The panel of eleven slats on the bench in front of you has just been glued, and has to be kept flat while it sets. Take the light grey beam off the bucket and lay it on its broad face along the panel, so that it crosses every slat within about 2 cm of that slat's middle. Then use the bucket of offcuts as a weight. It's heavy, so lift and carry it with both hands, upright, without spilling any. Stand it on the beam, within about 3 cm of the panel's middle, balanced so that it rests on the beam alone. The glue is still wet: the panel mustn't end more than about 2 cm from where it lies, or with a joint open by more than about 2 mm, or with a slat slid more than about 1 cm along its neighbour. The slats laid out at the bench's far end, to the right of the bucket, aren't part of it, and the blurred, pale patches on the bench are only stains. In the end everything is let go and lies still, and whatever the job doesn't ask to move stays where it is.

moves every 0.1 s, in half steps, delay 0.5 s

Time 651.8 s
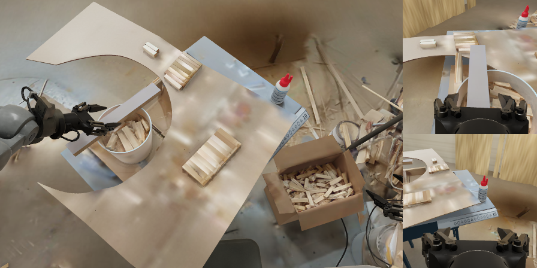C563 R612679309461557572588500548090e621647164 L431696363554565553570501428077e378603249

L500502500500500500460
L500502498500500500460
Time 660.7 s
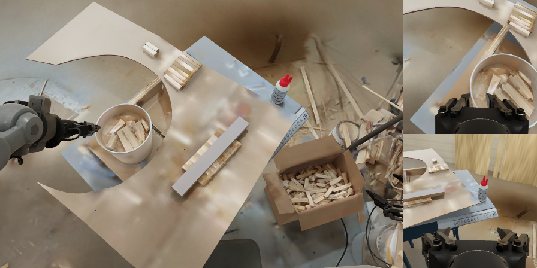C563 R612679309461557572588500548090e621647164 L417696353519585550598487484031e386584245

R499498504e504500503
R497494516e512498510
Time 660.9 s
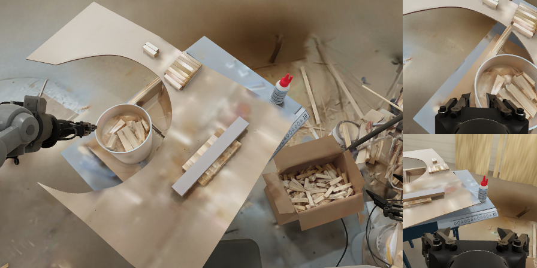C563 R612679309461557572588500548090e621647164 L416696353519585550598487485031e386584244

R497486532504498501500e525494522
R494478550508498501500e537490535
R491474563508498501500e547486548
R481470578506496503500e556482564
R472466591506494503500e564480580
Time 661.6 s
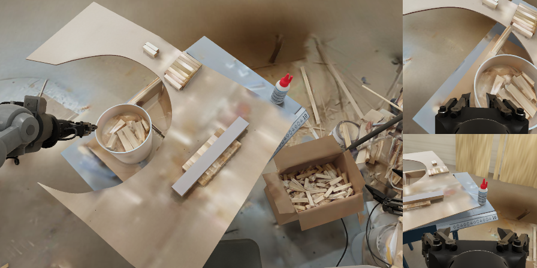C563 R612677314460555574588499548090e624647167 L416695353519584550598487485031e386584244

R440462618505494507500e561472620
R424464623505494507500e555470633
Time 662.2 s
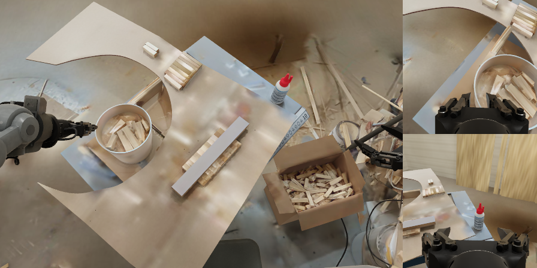C563 R604666341456547577587500550090e640641190 L416695353519584550598487485031e386584244

R344500605491494507500e486468676
R332510593487494506500e468470675
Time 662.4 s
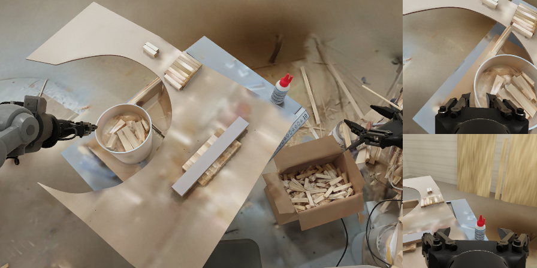C563 R597662354454544577587502550090e645638203 L416695353519584550598487485031e386584244

R321522575485496504500e451472672
R311530561484496501500e433474667
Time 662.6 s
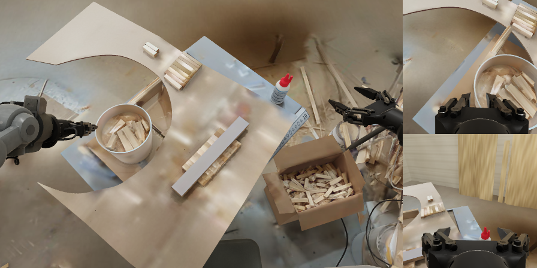C563 R588659366452542577586506550090e648635218 L416695353519584550598487485031e386584244

R303540540480494499500e416478660
R304550520478494496500e404480650
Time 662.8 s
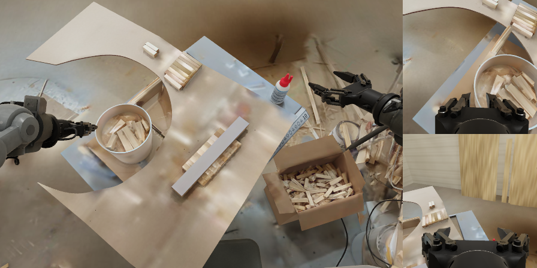C563 R575658378451543576586510550090e648631235 L416695353519584550598487485031e386584244

R305554499479492492500e392484636
R309560480479492490500e382488622
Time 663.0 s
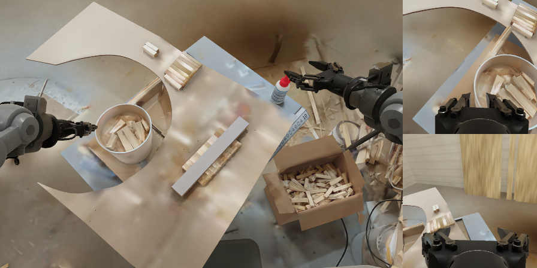C563 R560660387450545574586514550090e645629251 L416695353519584550598487485031e386584244

R316564463478494488500e376492607
R327564446478492486500e375494592
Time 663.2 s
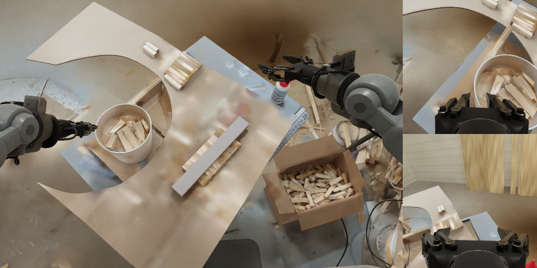C563 R542663393450550571586518548090e638626267 L416695353519584550598487485031e386584244

R339560434480492486500e376496576
R356556427482492487500e380498561
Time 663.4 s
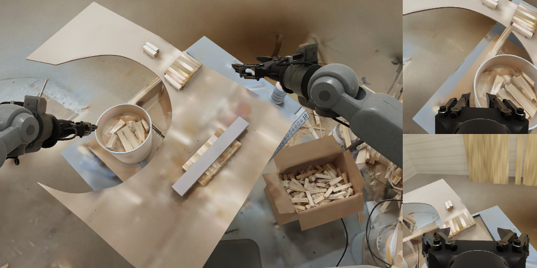C563 R524668394450556566586521547090e629624281 L416695353519584550598487485031e386584244

R371552421484492485500e386500548
R391550423487492484500e394500537
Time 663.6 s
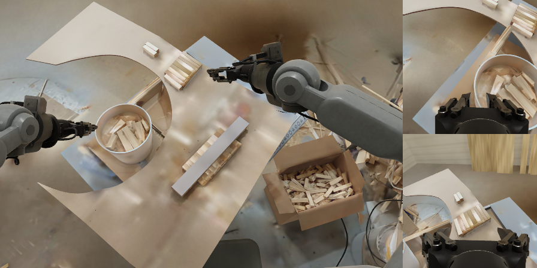C563 R507674392451563561586522546090e618623292 L416695353519584550598487485031e386584244

R406542423488492486500e406500529
R424536432490494488500e422502519
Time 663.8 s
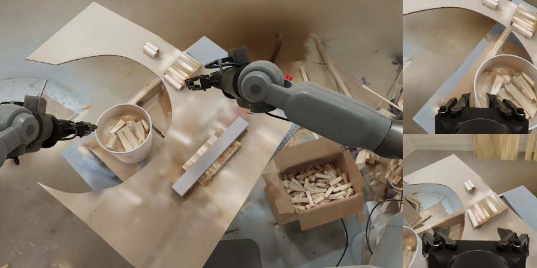C563 R492681387454570555586521546090e606623301 L416695353519584550598487485031e386584244

R442528446491494490500e437502514
R460520459493496493500e454502508
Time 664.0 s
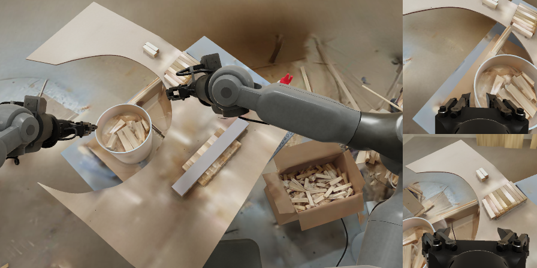C563 R479686380456575549586520546090e595622306 L416695353519584550598487485031e386584244

R478512476497498495500e471502503
R490506490e488502502
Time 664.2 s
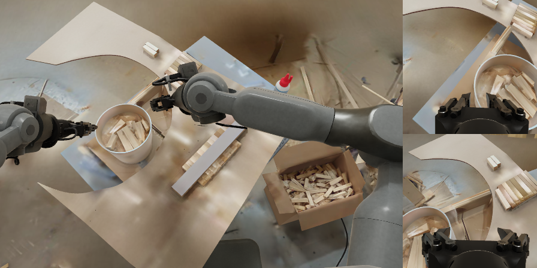C563 R469691372460580545586517547090e585622310 L416695353519584550598487485031e386584244

R498502500
hold
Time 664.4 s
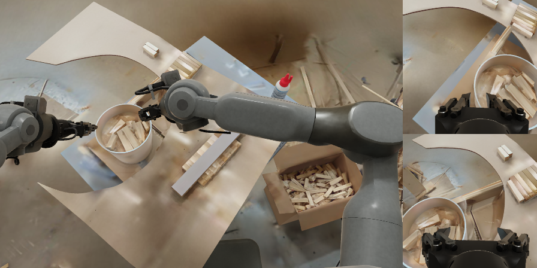C563 R462694366462583541586516548090e578622311 L416695353519584550598487485031e386584244

hold
hold
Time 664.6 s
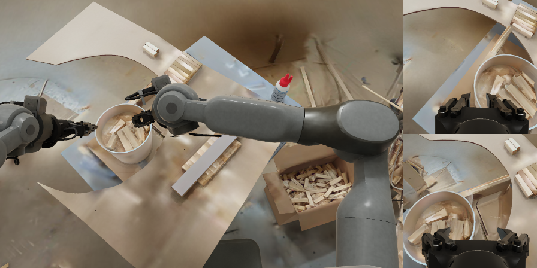C563 R459696362463585539586515549090e574623312 L416695353519584550598487485031e386584244

hold
hold
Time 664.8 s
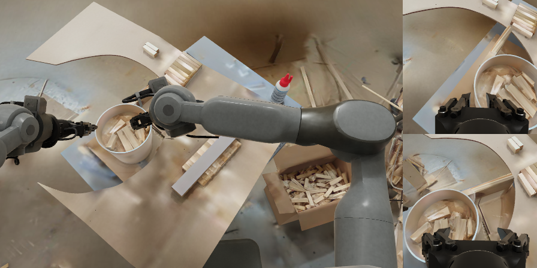C563 R458696361463585539586514549090e573623312 L416695353519584550598487485031e386584244

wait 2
R498510500500500500460 L500508500
R496518499500500500460 L502516500
R496522497500500500460 L504522499e517490521
R496518497500500500470 L504520499e520486524
R496516497500500500482 L501520496
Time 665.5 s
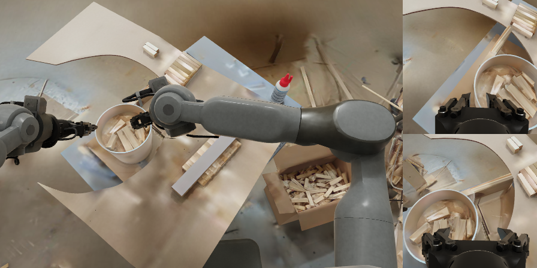C563 R459696362464585539586514549090e573623312 L416695353519584550598487485031e386584244

R496516499500500500491e496492499 L501520496
R498514500e496490499 L502516498
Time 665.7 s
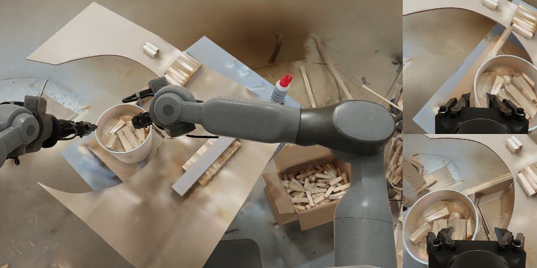C563 R458697362464585539586514549070e573623312 L416696353519584550598487485031e386584245

R500510502 L502514498
R498508500 L502512500e512492514
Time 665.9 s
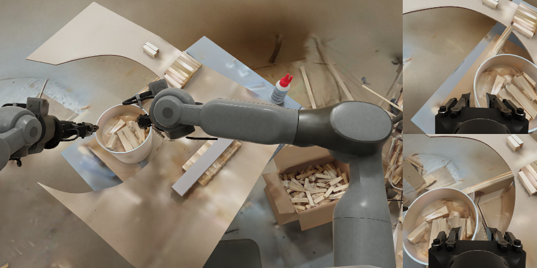C563 R458699362464585539586514549044e572624313 L417698353519584551598487485031e387583247

R498510500 L502510500e513492516
R498510500 L500512498
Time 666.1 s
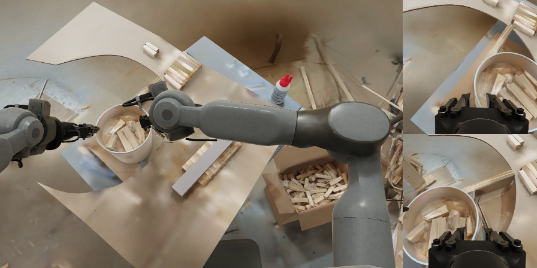C563 R458701361464585539586514549032e572625313 L417699353519584550598487485031e388582248

R498508500 L500512498
R498508500 L500510498
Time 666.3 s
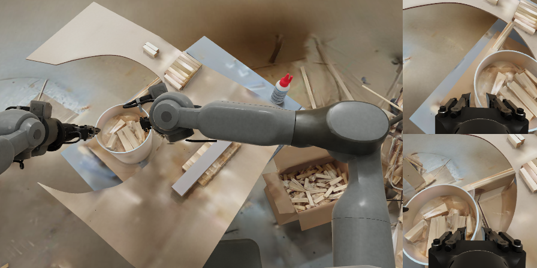C563 R458702361464585539586514549031e572624313 L417701353519584550598487485031e388583249

R496508499 L500510500
R496510499 L502512500
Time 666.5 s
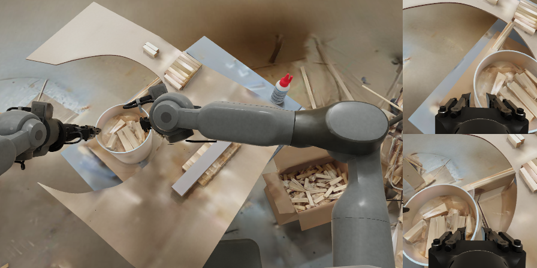C563 R458703362464585539586514549030e571624313 L417701353519584550598487485031e389582250

R498510500e496492499 L502512500
R498510500e498492500 L502510500
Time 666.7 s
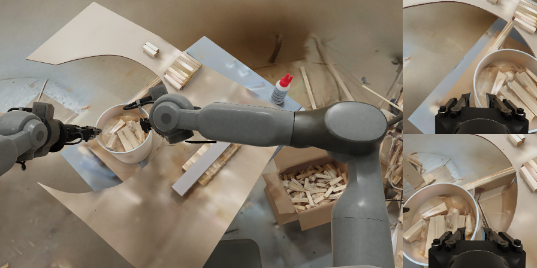C563 R458704361464585539586514549030e571625313 L417702353519584550598487485031e390582251

R500508500 L502510500
R498506500 L502510500
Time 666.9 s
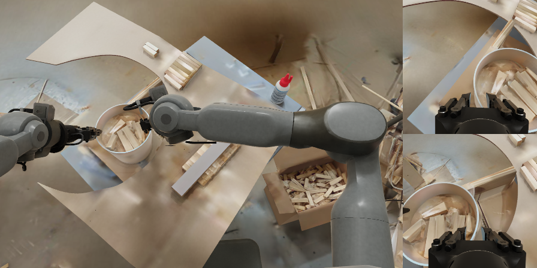C563 R457705361464585539586514549030e571625313 L417703353519584550598487485031e390582251

R498506500500498500470 L500506500500500500469
R498502500500498500470 L500502500500500500469
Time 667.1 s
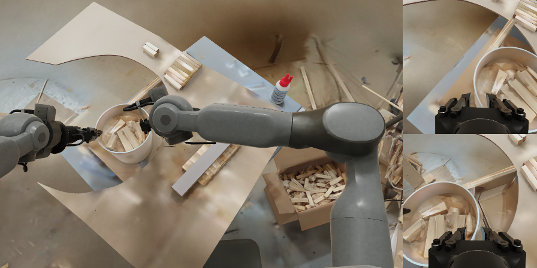C563 R457706361464585539586514549030e571625313 L417704353519584550598487485031e390583252

R500500500500500500481 L500500502500500502480
R502500500500500500489 L498500502500500502494
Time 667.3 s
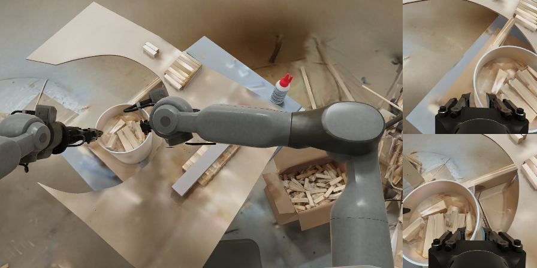C563 R457707361464585539586514549030e570624313 L418705353519584550598487485031e390583252

R502500500500500500489 L498500502500500500493
R502500500500500500489 L496500501500500500493
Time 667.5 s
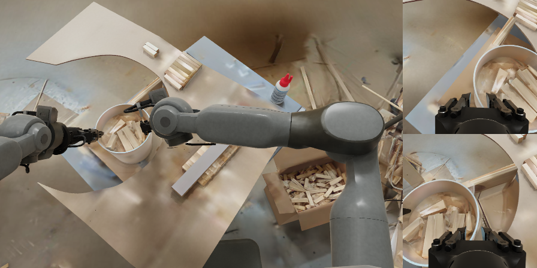C563 R457707361464585539586514549025e570625313 L418706353519584550598487485026e390583252

L496500501
L498500502
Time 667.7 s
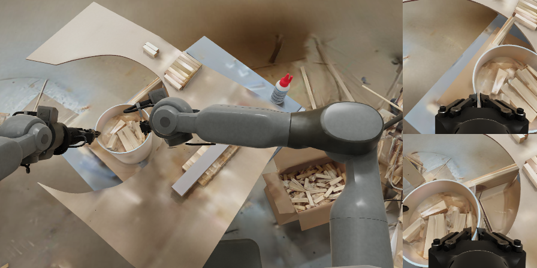C563 R457707361464585539586514549011e570625313 L418706353520584550598486485008e390583252

hold
hold
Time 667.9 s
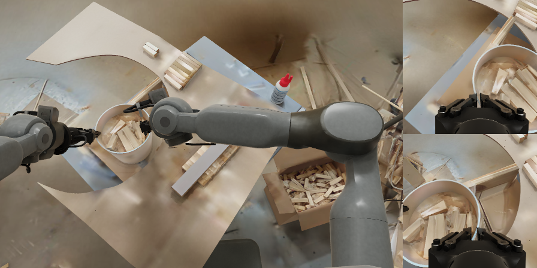C563 R457707361464585539586515549012e570625313 L418706353519585550598487485008e390583253

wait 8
R500490500 L498490502
R500480500 L498480502
R502460502 L498460502
R503442507 L499442508
R509422510 L506422511
R515410507 L511412508
R530408505 L526410504e537442474
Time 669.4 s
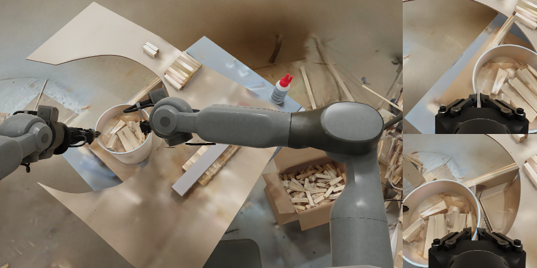C563 R457707361464585538586515549012e570624313 L418706352519585549598487484008e390583252

R540414503 L538416502e546438479
R538440500 L535442500
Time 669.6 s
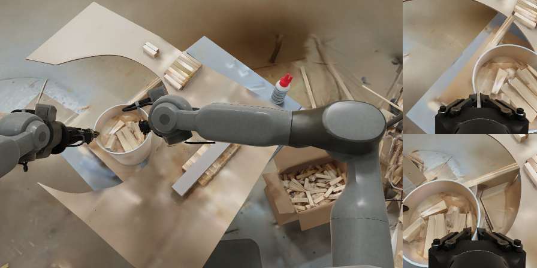C563 R457704360464585537586515549012e570623313 L418703351520585548598486485008e390581251

R530460503 L526466500
R528474501 L525478498
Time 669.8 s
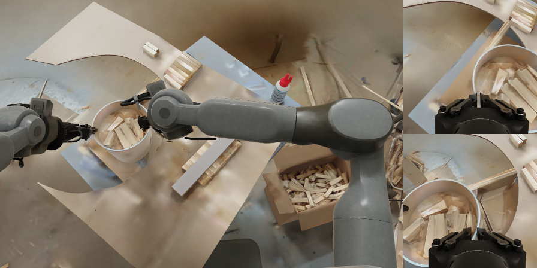C563 R457697360464586537586515549012e572619312 L419696351520586548598486485008e392578248

R528472501 L524478500e536468502
R528472503 L524476500e542464503
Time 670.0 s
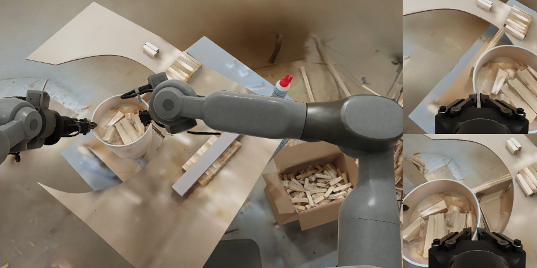C563 R461690359464586537586515549012e575616311 L422688351520585548598486485008e395573245

R522474504 L518480501
R524480502 L520484499
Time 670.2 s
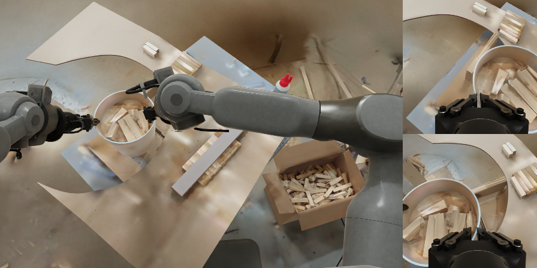C563 R464685359464585538586515549012e578613310 L425683351520585549598486485008e398569244

R528482503 L526486500
R532482501 L529488499e528480503
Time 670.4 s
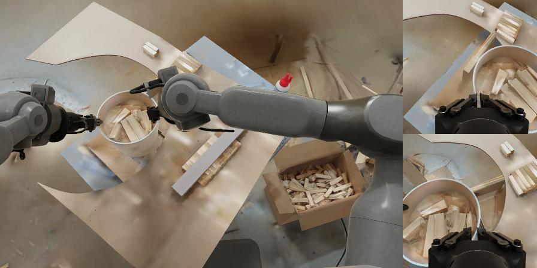C563 R467684358464585537586515549012e581613309 L428682350520585549598486485008e399568244

R532482501 L529488499e530480503
R530482501 L527488498
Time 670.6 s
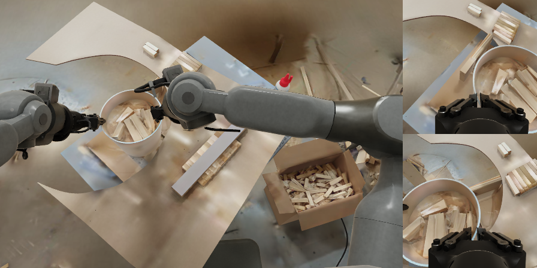C563 R469683358464585537586515549012e583612309 L430681350520585549598486485008e403565245

R526482502 L522488500
R526484502 L522490500
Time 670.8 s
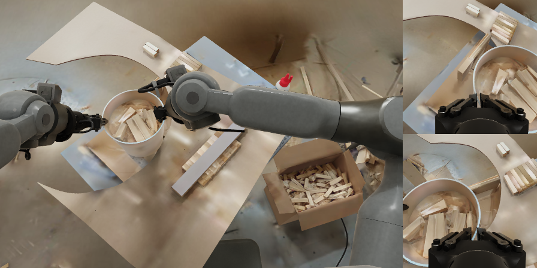C563 R471682357464585537586515549012e586612308 L433680349520585549598486485008e405563244

R528486501 L527492498
R530488501 L529492499
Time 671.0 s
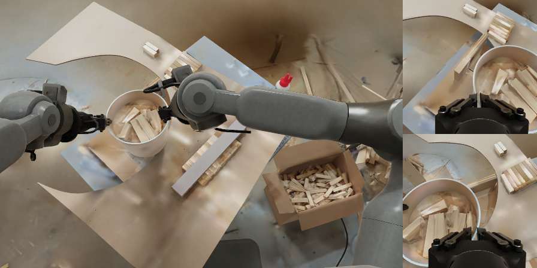C563 R474682357464585537586515549012e588611307 L436680349519585549598486485008e407562245

R532488501 L529492499
R532488501 L529492499
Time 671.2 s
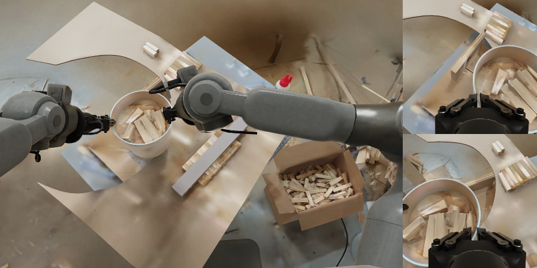C563 R477681356464586537586515549012e591611306 L438679348520585549598486485008e409561245

R526488502 L524494500
R526488502 L522494500
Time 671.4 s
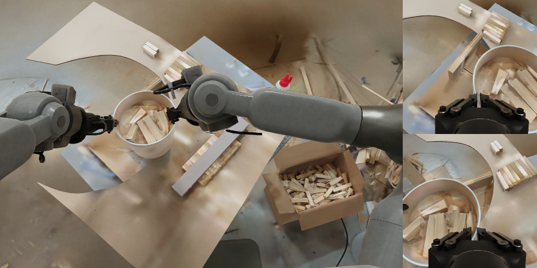C563 R479681356464586537586515549012e593611305 L441679347520585549598486485008e410560245

R528490501 L525494498
R531490499e528482480 L529496497e494504499
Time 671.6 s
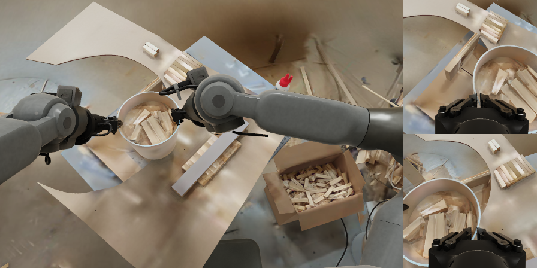C563 R482681355464586537586515549012e596612304 L444679347519585549598486485008e411559246

R530490501e528480478 L529496497e488508500
R532488501 L531496497
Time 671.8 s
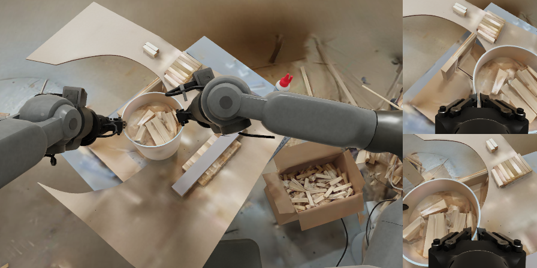C563 R485681355464585537586515549012e599612303 L447679346520585549598486485008e412559246

R528490501 L525496498
R528490501 L525496498
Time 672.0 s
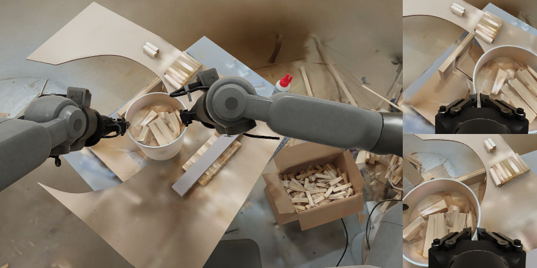C563 R488681354464585538586515549012e601612302 L449679346520585549598486485008e413558246

R528490501 L527496498e491508505
R530490501e526484478 L529498497e485512506
